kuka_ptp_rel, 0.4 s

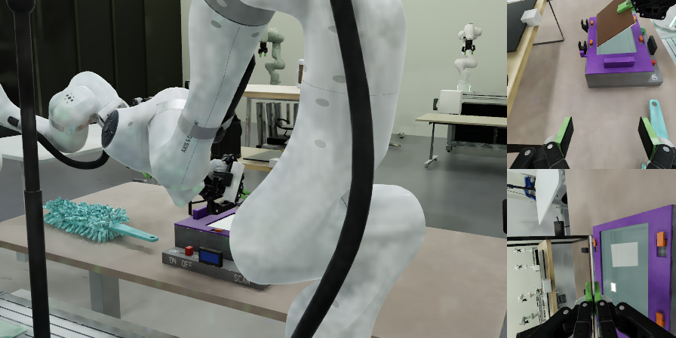R joints 52 -11 16 -146 -66 113 -147, 340 -92 145, 80 -32 -50, -53 1 -85, 5. L joints -90 -66 80 -148 20 141 69, 415 179 148, -5 -78 -62, -100 7 0, 86. Camera -639 -652 458, 85 47 -22, 49 -87 0

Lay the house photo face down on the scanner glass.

R: PTP_REL {A1 -0.10, A2 1.54, A3 -0.29, A4 -0.05, A5 -0.06, A6 0.23, A7 1.68}
R: GRIP(0.0)
L: GRIP(86.5)
